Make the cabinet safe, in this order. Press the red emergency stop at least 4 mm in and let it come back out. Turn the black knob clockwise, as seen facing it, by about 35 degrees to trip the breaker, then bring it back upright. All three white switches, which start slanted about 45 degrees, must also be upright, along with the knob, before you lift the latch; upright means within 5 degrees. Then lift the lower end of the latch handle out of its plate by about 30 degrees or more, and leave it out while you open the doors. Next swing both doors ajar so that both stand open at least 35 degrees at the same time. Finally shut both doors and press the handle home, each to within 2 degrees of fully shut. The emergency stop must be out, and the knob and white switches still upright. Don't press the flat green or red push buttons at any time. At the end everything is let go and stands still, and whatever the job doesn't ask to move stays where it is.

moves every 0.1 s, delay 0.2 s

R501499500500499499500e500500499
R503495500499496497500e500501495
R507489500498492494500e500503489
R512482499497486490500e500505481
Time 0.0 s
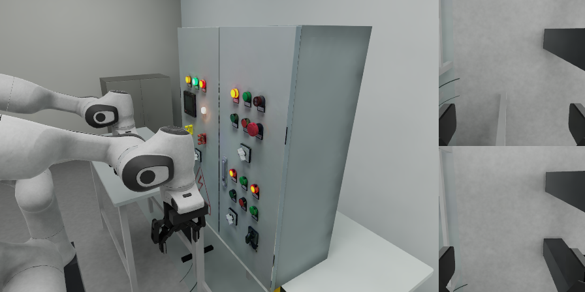C523 R473642401498600499414498449085e373556340 L406642508499600497417498445085e307556446

R517474499496481486500e501508472
R520466500495476482500e502511463
R522459502495473479500e504514456
R524452505495470477500e507517450
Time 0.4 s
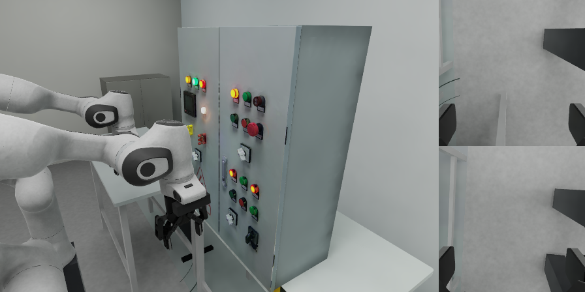C523 R477637401508600495421503439085e374556336 L406642508499600497417498445085e307556446

R525447508495467475500e512520446
R527443511495466474500e519522444
R527440514495465473500e526524443
R526438518496465472500e533526443
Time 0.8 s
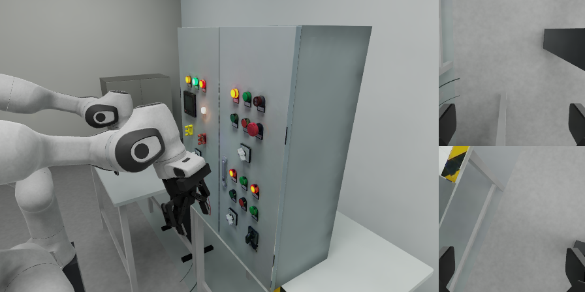C523 R486623403534594494445514418085e378560325 L406642508499600497417498445085e307556446

R525438522496465472500e540528445
R523439525496465472500e547530448
R520441527496466473500e553532452
R518445529496468473500e557533458
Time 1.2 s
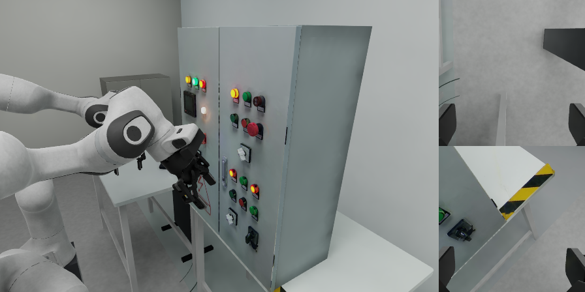C523 R496601410563577507486520403085e389566309 L406642508499600497417498445085e307556446

R516450530497470474500e560534464
R514455531497472476500e562534470
R511461531498474478500e561534476
R509466530498477479500e559533482
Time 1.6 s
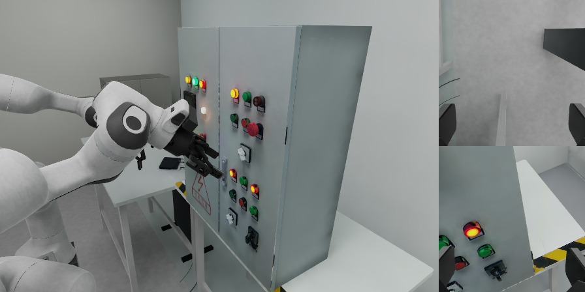C523 R502586418577560523517515403085e402573299 L406642508499600497417498445085e307556446

R507472529499479481500e555531487
R505477526499482484500e550529491
R504483523499485486500e543526494
R503487518499488489500e535522496
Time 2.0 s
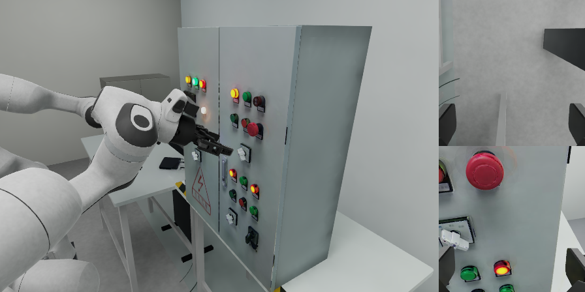C523 R505575429581542540542506409085e419580295 L406641508499600497417498445085e307556446

R502491512500491492500e525517497
R501494506500494495500e516513497
R501496502500496497500
R501497500500497497500
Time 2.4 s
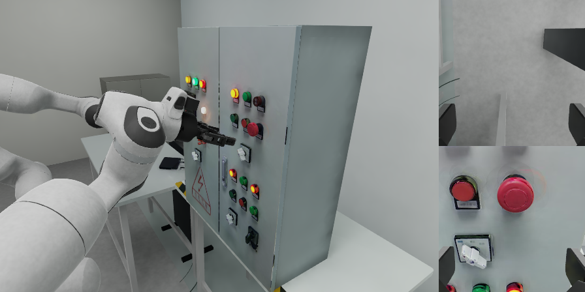C523 R506572433581536546549501413085e427584295 L406641508499600497417498445085e307556446

R501497500500497498500
R501498500500497498500
R501498500500497498500
R501498500500498498500
R501498500500498498500
R501498500500498498500
R501498500500498498500
R501498500500498498500
R501498500500498498500
hold
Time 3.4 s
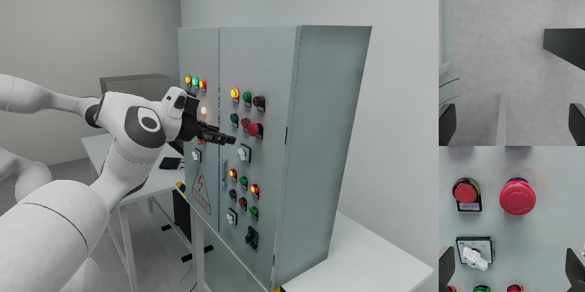C523 R506572433581535547550500413085e428585295 L406641508499600497417498445085e307556446

hold
hold
hold
hold
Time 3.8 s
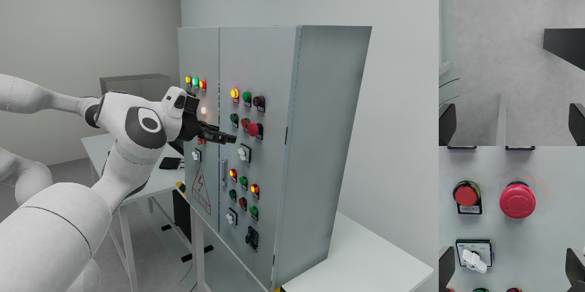C523 R506571433581534548551500414085e429585294 L406641508499600497417498445085e307556446

hold
hold
hold
R509502503500500500460
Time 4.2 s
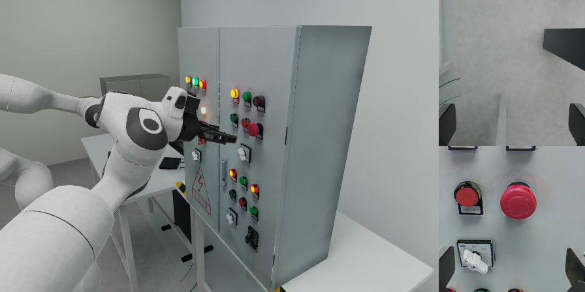C523 R506571433580534549552500414085e430586294 L406641508499600497417498445085e307556446

R519502506500500500460
R528502510500500500460
R531500513500500501460
R528497513500501500460
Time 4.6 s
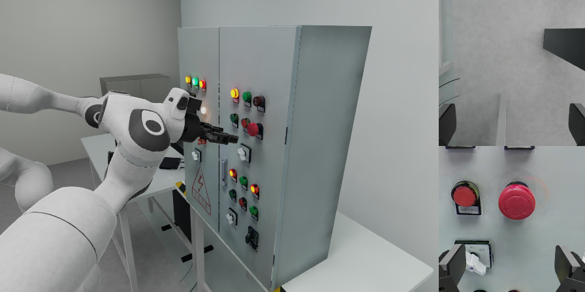C523 R509572434580534549552500415054e431587294 L406641508499600497417498445085e307556446

R524495514499501500460
R521494514499502499471
R518494513498502499486
R517494511498502499500
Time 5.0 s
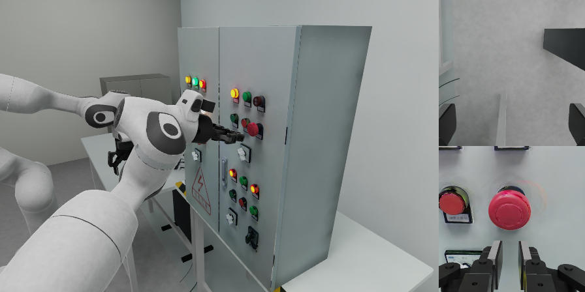C523 R515573436579534551553502415008e435588296 L406641508499600497417498445085e307556446

R515494510498503499500
R515494509498503499500
R514495509499503498499
R514495510499502498499
